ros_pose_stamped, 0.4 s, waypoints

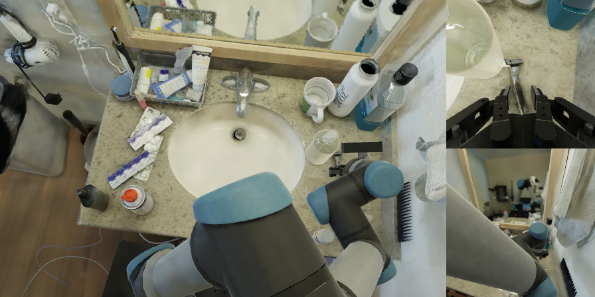R 467 -383 54, 33 -5 -94, 13 -99 10, 32. Camera 186 -56 1014, 30 3 -95, 11 -99 0
pose: {position: {x: 0.4673, y: -0.3831, z: 0.0542}, orientation: {x: 0.983, y: 0.070, z: 0.163, w: 0.039}}
gripper: {position: 0.0316}

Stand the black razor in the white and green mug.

pose: {position: {x: 0.4837, y: -0.3781, z: 0.0453}, orientation: {x: 0.968, y: 0.160, z: 0.195, w: 0.021}}
gripper: {position: 0.0312}
